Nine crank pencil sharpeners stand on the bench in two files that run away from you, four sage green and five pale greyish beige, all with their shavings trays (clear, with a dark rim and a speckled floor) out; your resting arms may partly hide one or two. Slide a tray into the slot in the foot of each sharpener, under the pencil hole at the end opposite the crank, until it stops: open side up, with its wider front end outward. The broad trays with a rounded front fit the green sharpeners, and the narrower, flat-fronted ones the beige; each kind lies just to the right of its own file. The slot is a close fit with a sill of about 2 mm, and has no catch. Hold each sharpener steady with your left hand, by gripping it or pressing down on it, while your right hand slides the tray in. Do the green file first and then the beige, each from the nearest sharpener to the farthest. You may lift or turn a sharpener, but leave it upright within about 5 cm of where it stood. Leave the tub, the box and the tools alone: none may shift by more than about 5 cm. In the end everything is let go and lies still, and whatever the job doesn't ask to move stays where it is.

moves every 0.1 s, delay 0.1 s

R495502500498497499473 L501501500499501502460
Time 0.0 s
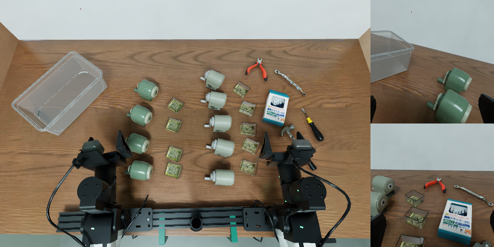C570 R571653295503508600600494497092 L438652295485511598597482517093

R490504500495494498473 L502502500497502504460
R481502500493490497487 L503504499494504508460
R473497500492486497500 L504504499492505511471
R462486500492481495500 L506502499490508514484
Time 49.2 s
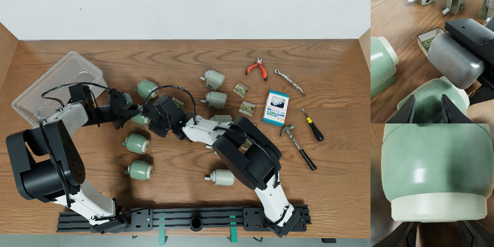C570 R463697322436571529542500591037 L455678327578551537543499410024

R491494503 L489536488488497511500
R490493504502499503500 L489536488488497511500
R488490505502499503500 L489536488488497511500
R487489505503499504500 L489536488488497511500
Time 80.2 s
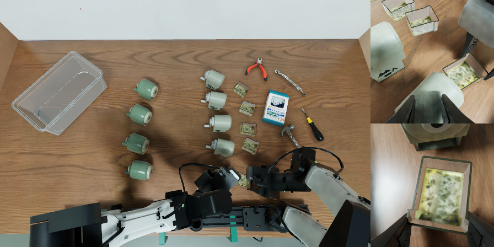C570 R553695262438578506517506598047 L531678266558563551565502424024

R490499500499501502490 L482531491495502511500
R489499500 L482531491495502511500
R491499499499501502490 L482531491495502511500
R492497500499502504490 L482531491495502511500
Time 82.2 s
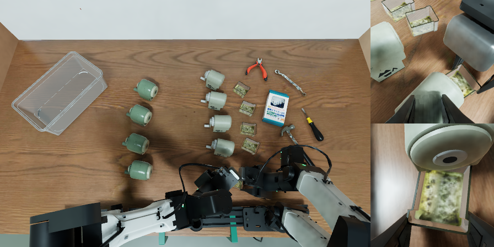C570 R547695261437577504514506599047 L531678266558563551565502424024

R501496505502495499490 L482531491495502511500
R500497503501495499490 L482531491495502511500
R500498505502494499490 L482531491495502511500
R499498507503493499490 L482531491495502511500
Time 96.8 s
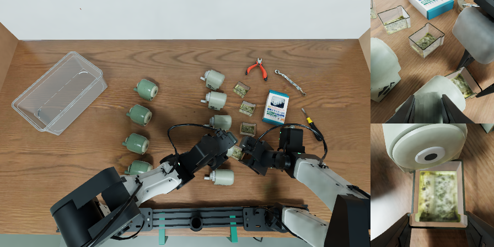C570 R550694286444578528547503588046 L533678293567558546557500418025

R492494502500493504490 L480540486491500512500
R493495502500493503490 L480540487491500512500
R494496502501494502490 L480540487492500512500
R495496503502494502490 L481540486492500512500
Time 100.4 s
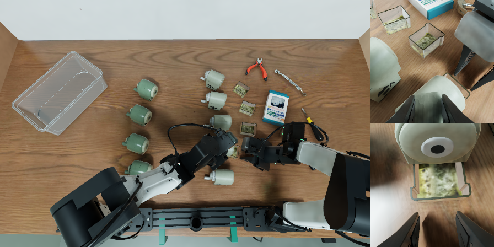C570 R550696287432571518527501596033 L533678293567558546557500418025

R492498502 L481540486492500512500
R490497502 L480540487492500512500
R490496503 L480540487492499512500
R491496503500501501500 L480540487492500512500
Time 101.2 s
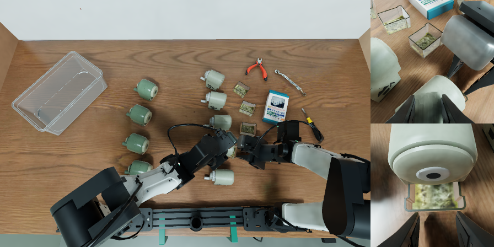C570 R546696289432571519528500596033 L533678293567558546557500418025

R492499502 L480540487492500512500
R492499501 L480540487492499512500
R492499502 L480540487492500512500
R492499501 L480540487492500512500
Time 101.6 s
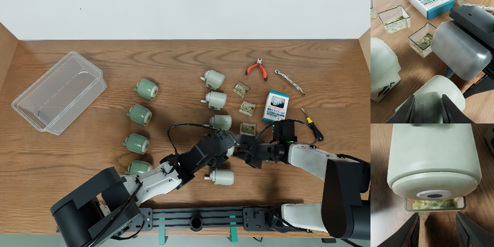C570 R543695290432571519528500596033 L533678293567558546557500418025

R492499501500500501500 L480540486491500512500
R495499501 L481540486491500512500
R494498501 L481540486492500512500
R492497501 L480539487492500512500
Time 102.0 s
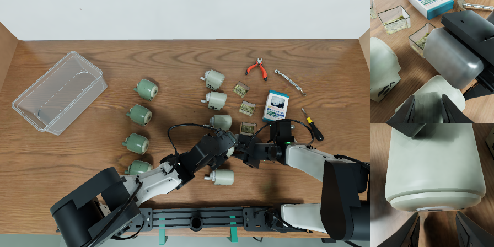C570 R542696290433571520528500596033 L533678293567558546557500418025

R491496501500498503500 L480539487492499512500
R489494501501498504500 L480540487492500512500
R488493501501497505500 L480540487492500512500
R500500500500500500500 L480540486491500512500
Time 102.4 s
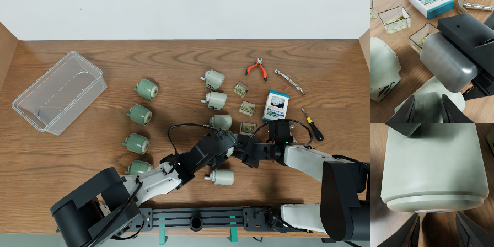C570 R542696291434573520529500596033 L533678293567558547557500418025

R500500500 L481540486491500512500
L481539486491500512500
L481540486491500512500
R506492504503498501500 L481539486491500512500
R512485508505497501500 L481539486492500512500
R520472509505499498540 L497499500499500501500
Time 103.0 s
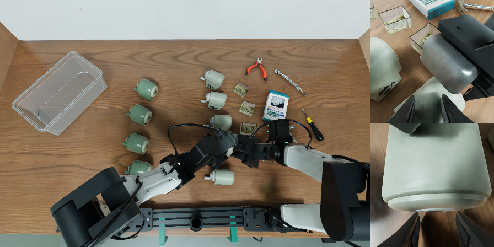C570 R543696289435574517529503596033 L533678293567558547557500418025

R525460514506501495540 L513459514506499489500
R528464532504504493520 L512457511505500491500
R532477549501506491500 L509458509503500493500
R533492563498507490500 L505450511503498493500
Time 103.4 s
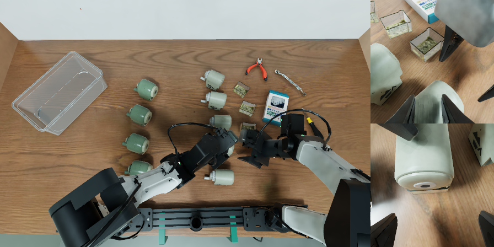C570 R549687293438576520532501595073 L534675294568556547557500418025

R533501566495508489500 L502445515504496492500
R530504566495507489500 L501452530505496491500
R529504564496507489500 L500464543506497491500
R527504558497506491500 L496480548505496493500
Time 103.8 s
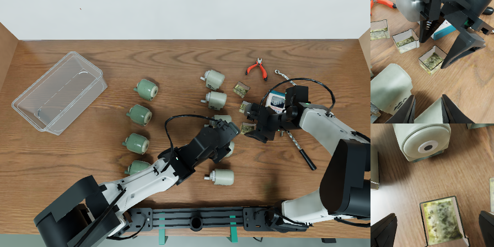C570 R557686314447582520537501593073 L533665300568553551560499420025

R525504552498505493500 L496491545504497495500
R518502538499503496500 L493508529501498500500
R514500528501501497500 L490519517499498504500
R510501516500501500500 L494513508500499503500
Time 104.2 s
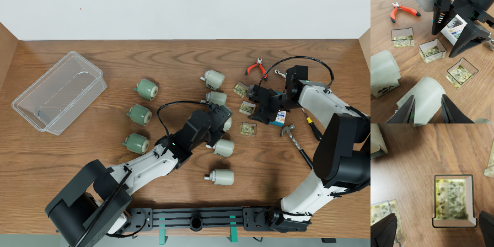C570 R562687330452585521540500592073 L529668312565551556566498425025

R509503511499501502500 L498504505
R508504507498501502500 L498498503
R506502506 L498499503
R504499506 L498499502
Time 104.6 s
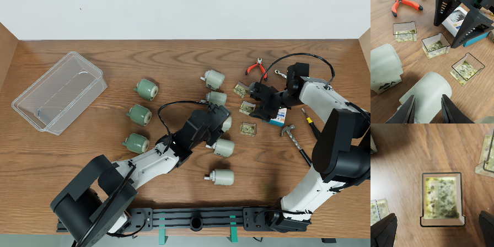C570 R564688332453586520541501591073 L529670313564552556566499425025

R504499506 L498499503
R504499505 L498499502
R504499505 L498499502
R503500504
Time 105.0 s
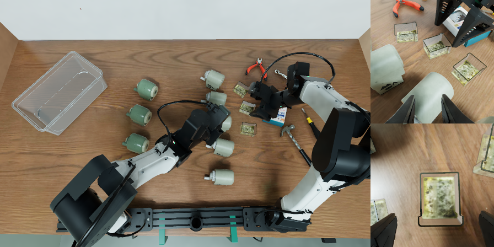C570 R565687332452585520541501591073 L528670313564552556566500425025

R501500502
hold
hold
hold
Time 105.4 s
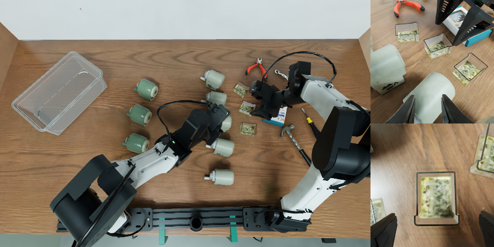C570 R565687333451585520541501591073 L528670313564552556566500425025

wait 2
R500509495 L504500504
R501518491498501501500 L508501508
R500525488497502501500 L513508512
R500529486496502501500 L517510516
R499526488496502501500 L514509513
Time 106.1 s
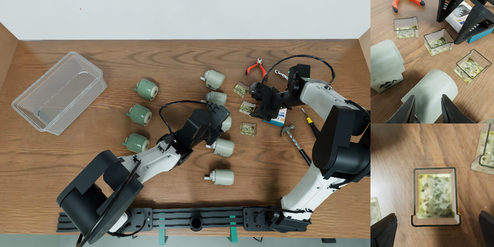C570 R565691333451585521541501591073 L529674315563554556566500425025

R499521489496501501500 L509509508
R499514491497501500483 L507503505
R499509493498501500483 L505500504
R499504496499500500472 L505498503
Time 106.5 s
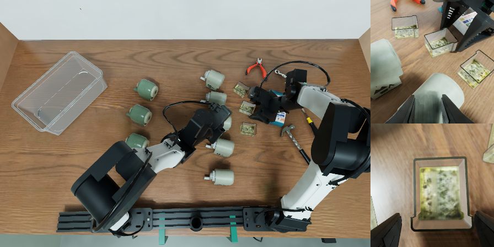C570 R565695332451585520542502591057 L531678317564553556566500425025

R499502497499500500480 L505497503
R500500499500500500490 L504497503
R500499501500500500491 L504497503
R500484503503500499491 L505496503
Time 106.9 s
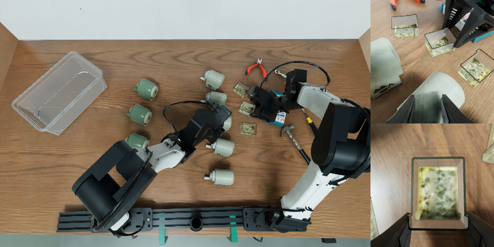C570 R565695332451585520542502591047 L531678317564553556566500425025

R500469506506499499490 L504496502
R499456504505498499490 L503498502
R499444504506496499490 L502501501
R490453486504494499490 L498513497497500502500
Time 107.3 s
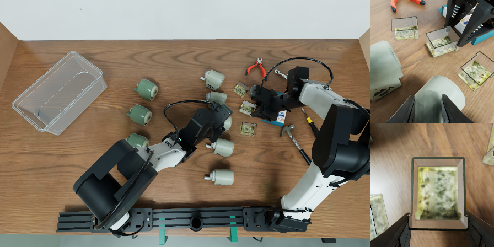C570 R565688331450585517540505591047 L532678317564552556566500425025

R481469464501492500490 L494523493495500505500
R478492451500492500490 L491530489493500507500
R475509447499492501490 L488539486491500508500
R481532459497493501490 L485545484489500510500
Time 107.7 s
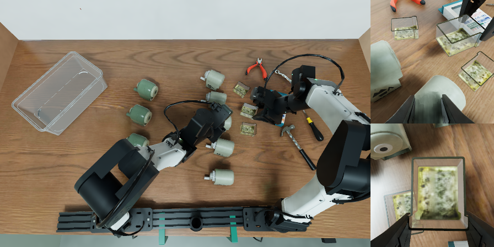C570 R562682321449585515536505593047 L532678318564552556566500425025

R488546472495494501490 L483550481488500511500
R493537483496497501490 L483549481488500511500
R495527487497499500490 L483548481488500511500
R498520484496500496490 L483548481488500511500
